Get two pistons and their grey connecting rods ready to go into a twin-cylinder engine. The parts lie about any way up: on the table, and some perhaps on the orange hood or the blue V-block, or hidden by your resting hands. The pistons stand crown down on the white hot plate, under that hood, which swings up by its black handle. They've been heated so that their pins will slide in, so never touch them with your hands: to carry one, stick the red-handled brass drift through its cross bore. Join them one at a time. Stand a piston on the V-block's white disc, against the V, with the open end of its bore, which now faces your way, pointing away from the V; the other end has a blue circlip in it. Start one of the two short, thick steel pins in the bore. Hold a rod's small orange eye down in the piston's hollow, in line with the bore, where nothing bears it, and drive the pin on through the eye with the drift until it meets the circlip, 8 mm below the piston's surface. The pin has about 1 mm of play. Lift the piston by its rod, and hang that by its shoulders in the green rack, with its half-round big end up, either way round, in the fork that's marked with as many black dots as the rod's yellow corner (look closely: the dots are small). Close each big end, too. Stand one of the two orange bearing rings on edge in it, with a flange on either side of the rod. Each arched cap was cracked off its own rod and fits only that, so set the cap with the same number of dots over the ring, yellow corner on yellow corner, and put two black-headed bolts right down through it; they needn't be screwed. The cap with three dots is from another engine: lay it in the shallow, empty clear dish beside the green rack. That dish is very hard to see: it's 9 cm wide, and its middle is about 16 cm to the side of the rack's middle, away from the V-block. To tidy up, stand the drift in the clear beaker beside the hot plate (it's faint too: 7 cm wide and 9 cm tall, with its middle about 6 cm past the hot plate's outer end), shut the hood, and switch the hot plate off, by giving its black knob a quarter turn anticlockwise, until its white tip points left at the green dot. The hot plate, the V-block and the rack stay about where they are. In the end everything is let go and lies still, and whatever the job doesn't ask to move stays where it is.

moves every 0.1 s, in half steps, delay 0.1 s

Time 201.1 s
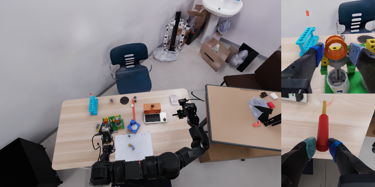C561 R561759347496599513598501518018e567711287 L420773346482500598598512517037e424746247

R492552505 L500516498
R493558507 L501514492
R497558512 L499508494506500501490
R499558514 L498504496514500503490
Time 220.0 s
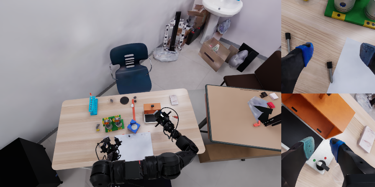C561 R523783364476562575573461555024e558730281 L427795315472570566590495544069e432743230

R475484510510524527500 L508508481471490483500
R477484510508524527500 L506510478469490485500
R477484510508524527500 L506510480469492487500e518512524
R479484510510526527500 L503508484475494490500e524512522
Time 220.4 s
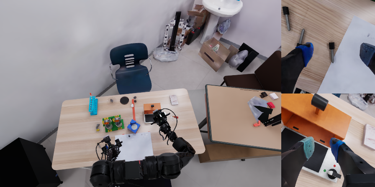C561 R519780366480553583588472539024e554734279 L429799309477587544587498549069e435745232

R479486510510526525500 L505510484477492488500
R486492505505514514500 L503504494486496495500
R490492505505512514500 L500500500494496497500
R491490507507516517500 L500502496494498497500e522504506
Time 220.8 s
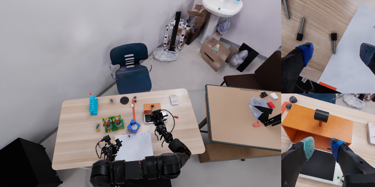C561 R515778368486546588596484524024e550738278 L431800306481593531586500552069e437746236

R485490507505516516500 L502504496494498495500e524504506
R487492507505514514500 L504502500498496496500
R491490507505514514500e471518491
R492494505505514514500e467518491
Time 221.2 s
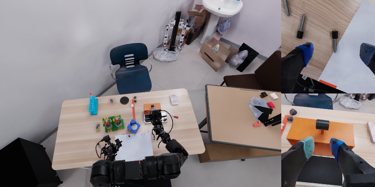C561 R512775369490540591599494513024e546741278 L431801305482594529585500552069e439747236

R493496505503512512500
R498500502501508506500
hold
hold
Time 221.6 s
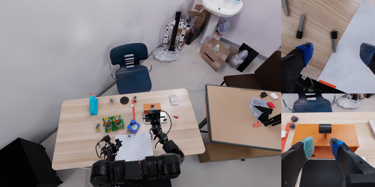C561 R511775370494538592600500507024e541743277 L431801306482594529585500552069e439747236

hold
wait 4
R497506516500498500522 L498518504500500500460
R495510530500498500522 L495532508500500500460
R496504528500498500512 L497526506498500498474
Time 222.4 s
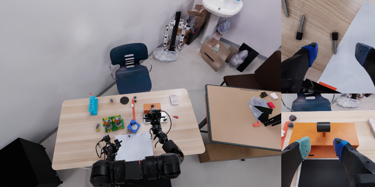C561 R511777371494539592600500506039e540743278 L430803306482594528585501553046e440747237

R496502522 L497522506500500498493
R496504518 L497520508
R496502518 L500520504
R497502516 L500516504
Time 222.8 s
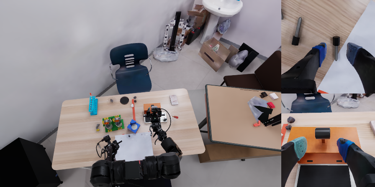C561 R511778375494539592600500506046e538743281 L430808307482594528585500553030e440748239

R497500510 L500510504
R497500510 L500510504
R495500514 L501512506
R495500516 L500514504
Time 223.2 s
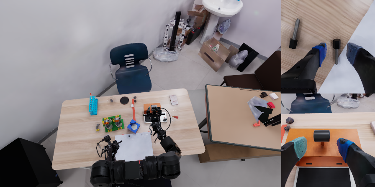C561 R511779377494539592600500506046e537743283 L429810307482594528585501553030e440748240

R495500514 L500510504
R495498508 L500506502
R496496504
R496496502
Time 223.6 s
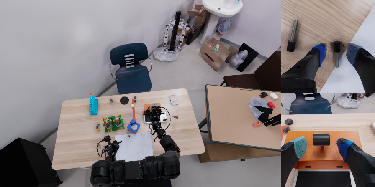C561 R511779379495539592600500506046e535742284 L429812308482594528585501553030e440748241

R496496502 L502498502
R496496502 L502498502
R496496504
R498496502
hold
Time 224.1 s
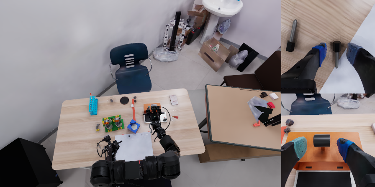C561 R511779379494538592600500506046e535742285 L429812308482594528585500553030e440748241

hold
hold
R502502500500500498470 L500500500500500500470
R502502500500500498470 L500500500500500500470
R500500500500500500483 L500500500500500500485
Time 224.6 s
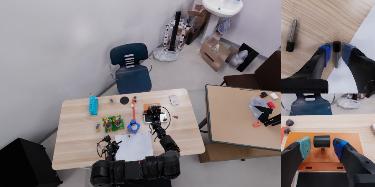C561 R511779380494538592600500506028e535742284 L429812308483594528585500553013e440748241

R500500500500500500493 L500500500500500500489
R500500500500500500493 L500500500500500500489
R500500500500500500493 L500500500500500500489
R502500476498500498490 L500470498
R506500452 L500440498
R504502456498500498490 L494446499
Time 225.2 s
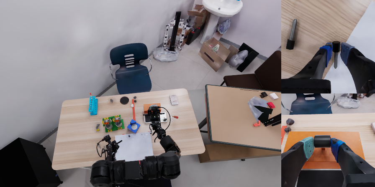C561 R511778377494539592600500506024e537743283 L430808308484594528585499553012e440748240

R504506458496500498490 L493448505508504505490
R504510450 L493438509513506507490
R505512444496500500490 L491426515519508508490
R505510462 L493454507512506505490
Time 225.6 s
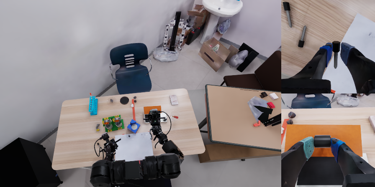C561 R511779368494540592600500506024e540744276 L428796310482592536586497551012e438747237

R505516466496500500490e499506466 L493454507510506505490
R506522458e498508460 L493440511514506505490
R506528450494500497490 L488426519521508508490e499496490
R505522466 L489454509512504505490e505498492
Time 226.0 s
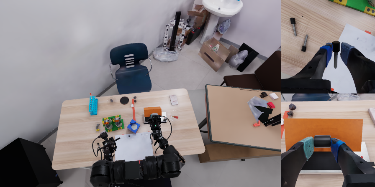C561 R512782360495541591600500506024e541745269 L428785313481587546588494546012e436746235

R503526470494500499490 L491454507512502503490
R501538464492500499490 L495440512516506503490
R500548454490500501490 L492428517520508506490
R502560456488500501490e483508470 L490430519523508508490
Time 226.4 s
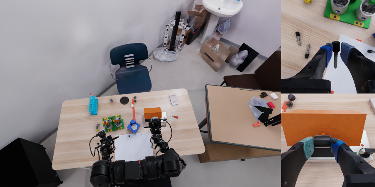C561 R512787354495544589600500506024e542745265 L426773316481581556590492543012e436746234

R504572458486500499490e478508476 L488428525529508509490
R501558470486498499490 L490452517520506506490
R501538484492500499490 L488466517519508508490
R501530492496500500490 L488466525527510508490
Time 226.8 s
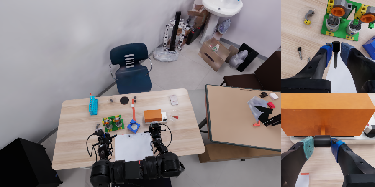C561 R512797348495550586600500506024e539746261 L425762321481569570593489536012e434745233

R501528492 L484476525531510511490
R500520496 L484492525531510511490
R500512496 L484506523529510509490
R500506498 L484508525529512509490
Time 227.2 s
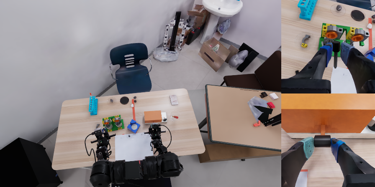C561 R513801347495551586600500506024e538746262 L423756327484548586596487525012e434743230

R500504500 L482508526529512511490
R500504500 L481506528531510511490
R500504500 L483506529531510509490
L485504531531512509490
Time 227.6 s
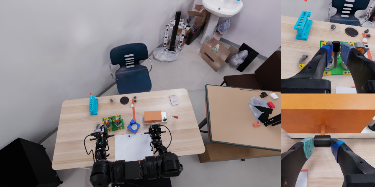C561 R513801347495551586600500506024e538746262 L420756333490524596598489513012e433743229

L483504531531512511490
R500504500 L483504531531510511490
L483504531531510511490
L487504533531512509490
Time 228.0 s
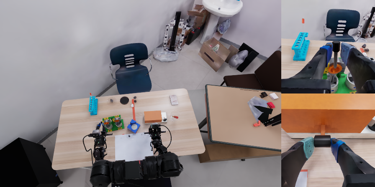C561 R513801347495551586600500506024e538746262 L417755339496499600600493503012e430745235

L487506533529512509490
R500504500 L487508531527512510490
L490508519515506507490
L495516510
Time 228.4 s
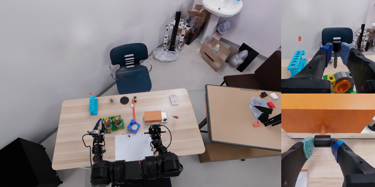C561 R513801347495551586600500506024e538746262 L415755344504477597600498495012e426747245

R500504500 L502518504502502502490
L502518504
R500504500 L502516504
R500504498 L502516504502502502490
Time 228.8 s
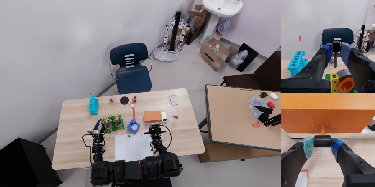C561 R513801347495551586600500506024e538746262 L414758345505476597600499495012e425747248

R500504500 L502518504
L502514504
L504506502
R500504500 L504502502
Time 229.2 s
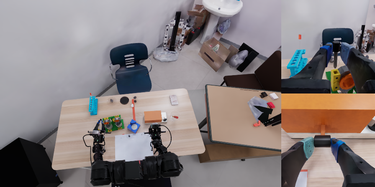C561 R513801347495551586600500506024e538746262 L414760346505475597600500494012e425747250

R500504500 L504502502
L504502502
L504502502
hold
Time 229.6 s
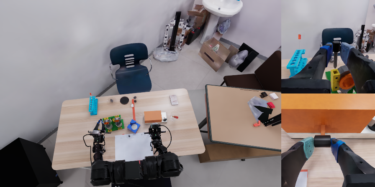C561 R513801347495551586600500506024e538746262 L414761346506475597600500494012e425747251

hold
R500504500
R500504500
R500504500
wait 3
R500504500498500500523
R500504500498500500523
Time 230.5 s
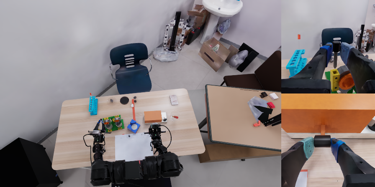C561 R513801347495551586600500506027e538746262 L414761346506475597600500494012e425747251

R500502500498500500515
hold
hold
hold
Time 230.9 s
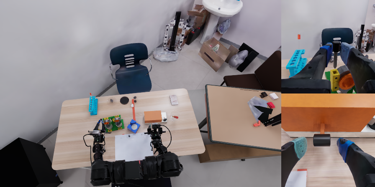C561 R513802347495552585600500506046e538746261 L414761346506475597600500494012e425747251

hold
R504486480 L500506500
R509474461502500498500 L500510498
R500476452502496498500 L500514500500502498490
R484484452500490500500 L500516500
R459490460500480500500 L500520502
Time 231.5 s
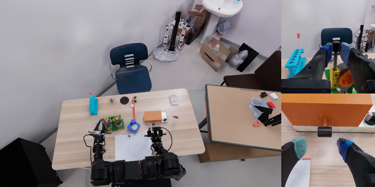C561 R512798340493551586600500509046e541745256 L414763346507474596600500493012e425747252

R443498463500470500500 L500522500
R433502466500466502500 L500522500
R435506468500466500500e498500496 L500522500
R432504470502466500500e494502499 L500516502
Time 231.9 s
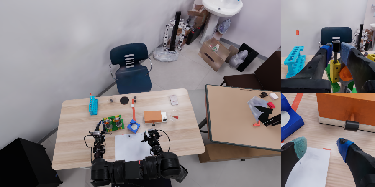C561 R500797334475551583596500529046e543744254 L414767346507474596600500493012e425747255

R432506470500470502500 L500510502
R456506476498480502500 L500506500
R456504480500478500500
R442506475502470498500
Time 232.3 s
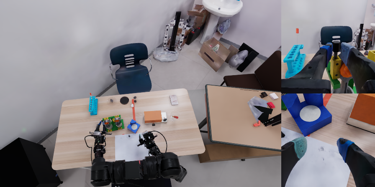C561 R488797329459550576588501547046e542744255 L414768346507474596600500493012e425747257

R460506480500480500500
R465504485500482500500
R459504482500480500500
R458502480500480500500
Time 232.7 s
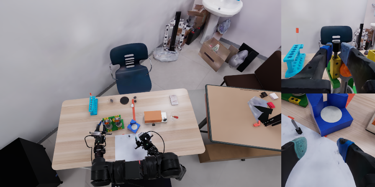C561 R479798325447550569580500561046e541745257 L414768346507474596600500493012e425747257

R475504488500488500500
R483504492500490500500
R479504490500488500500
R477502490500488500500
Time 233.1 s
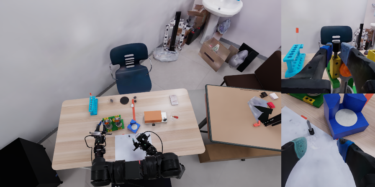C561 R474799322441550564573500568046e540745259 L415769346507474596600500493012e425747257

R483502490500492500500
R485502493500494500500
R485502491500492500500
R485502493500492500500
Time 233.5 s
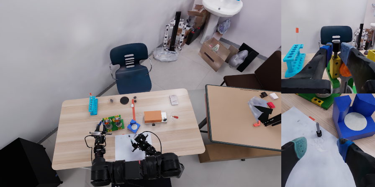C561 R470799321437549560569500572046e540746260 L415769346507474596600500493012e425747257

R487504493500492500500
R490502495
R496502498
hold
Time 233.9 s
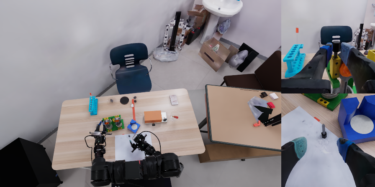C561 R468799320435549557566500575046e539746261 L415769346507474596600499493012e425747257

hold
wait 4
R500500498500500500478 L500500500500500502514
R500500498500500500478 L500500500500500502511
R500500500500500500488 L500500500500500500508
